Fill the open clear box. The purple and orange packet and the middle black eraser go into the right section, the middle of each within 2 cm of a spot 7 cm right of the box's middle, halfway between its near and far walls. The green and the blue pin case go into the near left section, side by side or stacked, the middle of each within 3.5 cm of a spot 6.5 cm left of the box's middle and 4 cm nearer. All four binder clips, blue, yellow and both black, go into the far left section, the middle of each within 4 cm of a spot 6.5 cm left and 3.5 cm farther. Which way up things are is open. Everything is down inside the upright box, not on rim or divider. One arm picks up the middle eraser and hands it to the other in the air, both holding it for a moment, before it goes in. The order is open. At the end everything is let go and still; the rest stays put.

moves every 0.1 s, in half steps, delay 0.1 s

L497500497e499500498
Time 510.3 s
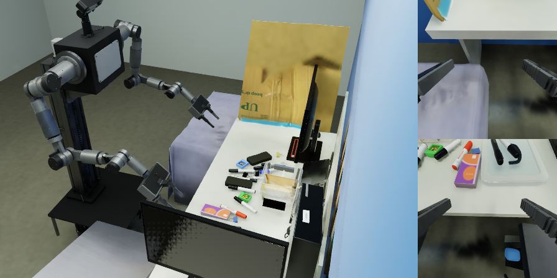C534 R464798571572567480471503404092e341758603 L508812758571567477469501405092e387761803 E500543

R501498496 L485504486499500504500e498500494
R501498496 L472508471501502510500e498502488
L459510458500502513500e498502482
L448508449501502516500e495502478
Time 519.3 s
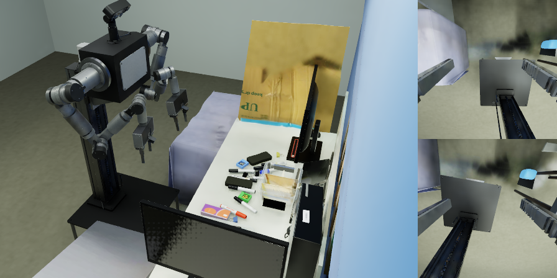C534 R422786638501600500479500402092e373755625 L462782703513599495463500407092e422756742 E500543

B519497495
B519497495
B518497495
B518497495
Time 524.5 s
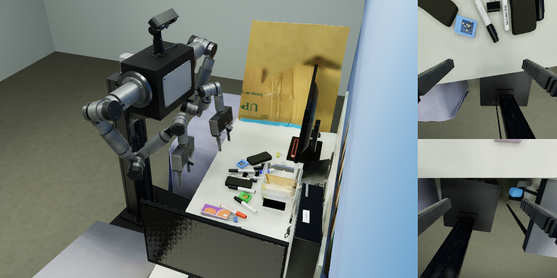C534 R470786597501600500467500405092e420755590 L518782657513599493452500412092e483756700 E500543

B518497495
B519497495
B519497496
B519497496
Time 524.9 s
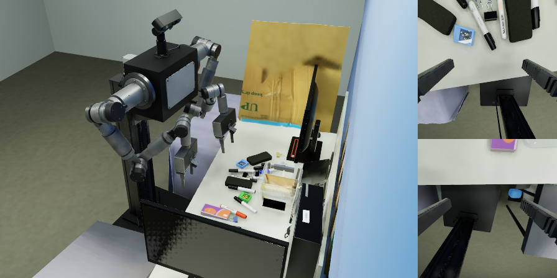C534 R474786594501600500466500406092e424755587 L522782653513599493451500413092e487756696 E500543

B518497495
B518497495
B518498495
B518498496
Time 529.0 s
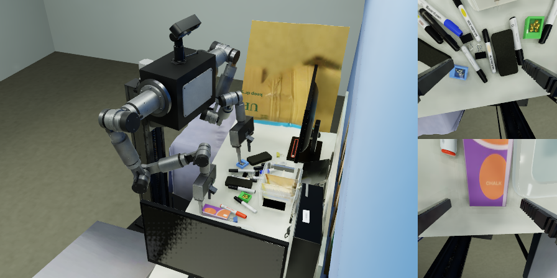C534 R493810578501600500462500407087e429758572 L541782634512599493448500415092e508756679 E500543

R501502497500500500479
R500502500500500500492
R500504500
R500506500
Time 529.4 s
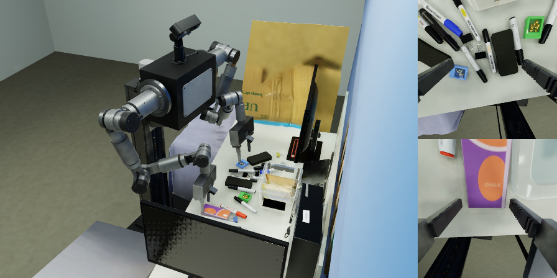C534 R493810577501600500462500407063e429758572 L541782634512599493448500415092e508756679 E500543

R500506500
R500508500
R498508501
R498508501
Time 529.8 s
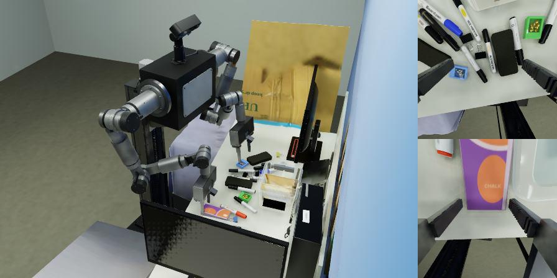C534 R493812577501600500462500407062e428758572 L541782634512599493448500415092e508756679 E500543

R500508500
R500506500
R500506500
R500508500
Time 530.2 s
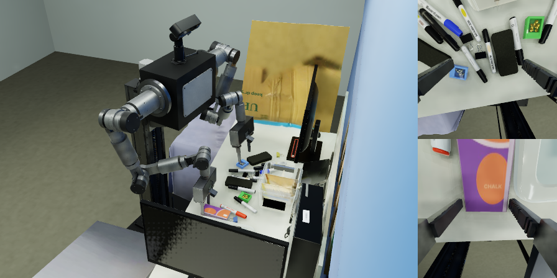C534 R493813577501600500462500407062e428758571 L541782634512599493448500415092e508756679 E500543

R500508500
R500508500
R500508500
R498504501
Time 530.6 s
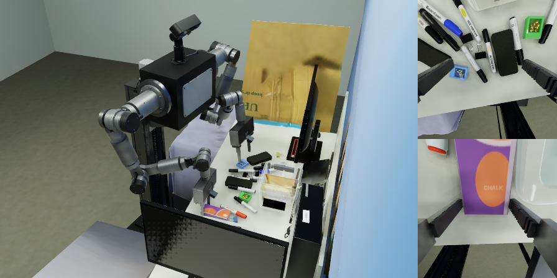C534 R493815577501600500462500407062e427758571 L541782634512599493448500415092e508756679 E500543

R498500501500500500460
R500500500500500500460
R500500500500500500460
R500500500500500500460
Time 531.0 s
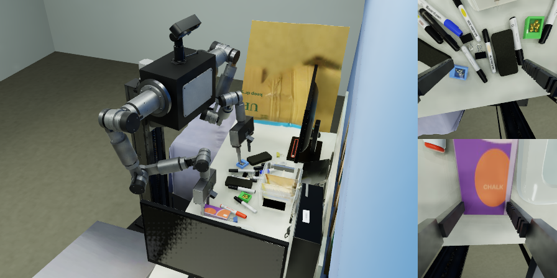C534 R493816577501600500462500407051e427758571 L541782634512599493448500415092e508756679 E500543

R500498500500500500460
hold
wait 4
R502488503504504500490e504498500
R507458512520510497490e510498501
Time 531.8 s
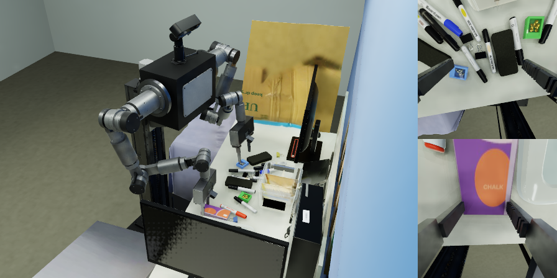C534 R493815578501600501462501408051e427758571 L541782634512599493448500415092e508756679 E500543

R513418518534516491490e513496502
R516384518544520484490e517496501
R509366511546516479490e521494499
R498364501539512476490e521494499
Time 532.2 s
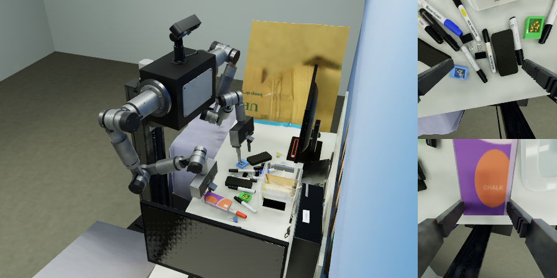C534 R495796581511596527452528417051e430758571 L541782634512599493448500415092e508756679 E500543

R490380495530508477490e520494497
R486408490520504478490e515496498
R487448494510500486490e509498499
R493482497504500495490e502498499
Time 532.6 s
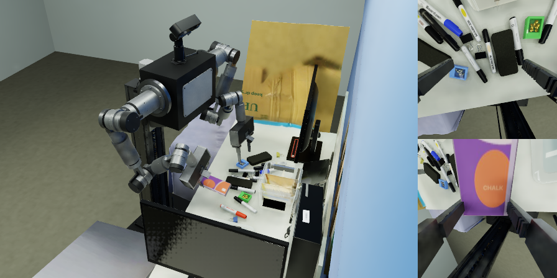C534 R493773579527586544455552427051e433757571 L541782634512599493447500415092e508756679 E500543

hold
hold
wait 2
L497500495499500503500e499498498
L489504479493504507500e496498498
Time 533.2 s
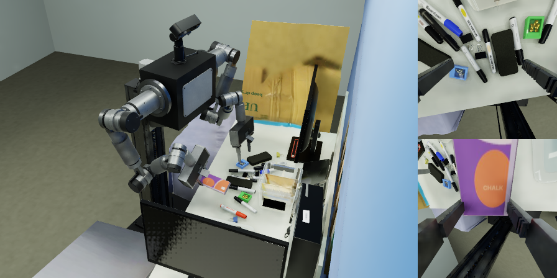C534 R493772579528585545455553428051e433757571 L541782634512599493447500415092e508756679 E500543

L479510454486508511500e494500501
L467510436480510517500e491498501
L454508423473512524500e488498500
L444502410468512527500e485498502
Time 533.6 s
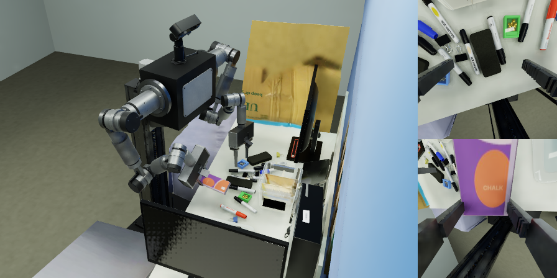C534 R493772579528585545455553428051e433757571 L535784623500598480443484420092e507756679 E500543

L436490401463508532500e484496501
L433474400461506536500e484496501
L434462405461504536500e484496501
L440450410461500536500e482496502
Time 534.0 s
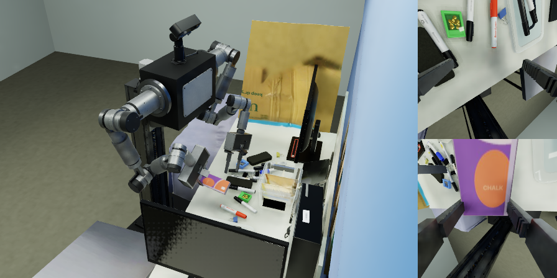C534 R493772579528585545455553428051e433757571 L521781602475586454446449433092e503755679 E500543

L450440420463496535500e482496502
L462438432466494533500e485496502
L474444448472494527500e489498502
L484454463479496520500e491498501
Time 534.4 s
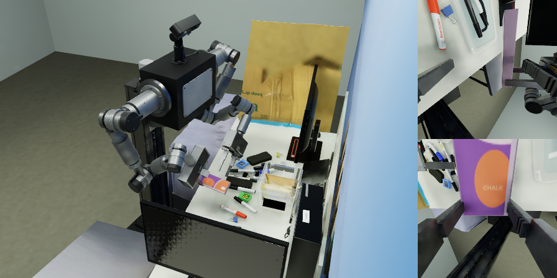C534 R493772579528585545455553428051e433757571 L511769585458562433464421449092e500755679 E500543

L492472479489498512500e494498499
L497490492496498505500e498498501
hold
hold
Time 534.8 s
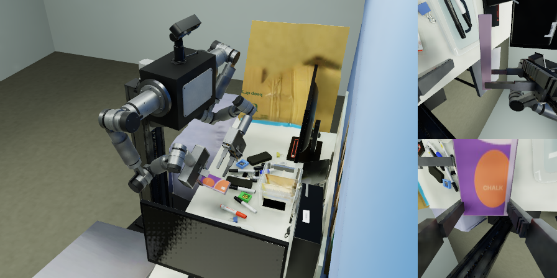C534 R493772579528585545455553428051e433757571 L510764581455553428471415455092e499754679 E500543

hold
hold
L495504496500500500460
L493510493501500502460
L493510493501500502460
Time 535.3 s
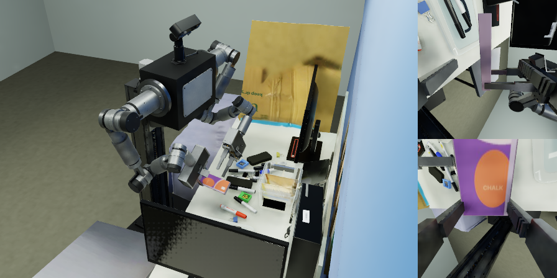C534 R493772579528585545455553428051e433757571 L509765581455553428472415455075e499755679 E500543

L493510493500498500471e511508514
L493508493500498500484e513510518
L494508494501500502494
L495508496
